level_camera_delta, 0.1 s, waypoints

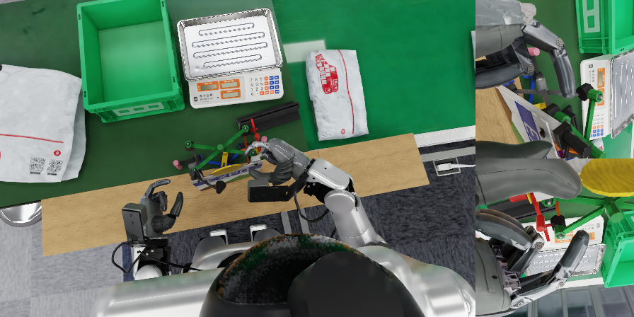R 29 690 145, -68 73 -8, -27 -15 95, 32, tips 68 135 109, 68 147 132, 26 100 80, 23 99 84, 8 124 87. L -162 725 87, 69 0 72, 70 -26 -67, 38, tips 42 -128 120, 23 -143 148, -11 -109 87, -17 -111 85, -26 -133 88. Camera 1008, 0 98 22, 100 0 0

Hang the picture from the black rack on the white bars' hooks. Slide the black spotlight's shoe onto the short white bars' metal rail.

R530498504501501499510t501498502i500502500r500500500 L479499487499500501506m500500500
